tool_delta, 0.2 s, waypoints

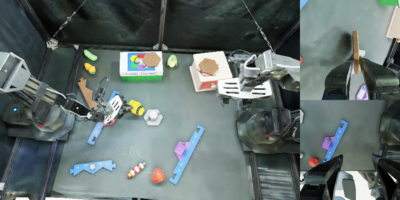R 281 610 259, 1 100 -1, 100 -1 -4, 50. L -77 833 332, 66 64 40, 54 -77 34, 8. Camera 890, 1 91 41, 100 -1 0

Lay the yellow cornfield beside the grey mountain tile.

R500500500500500500501 L501496502502501500492
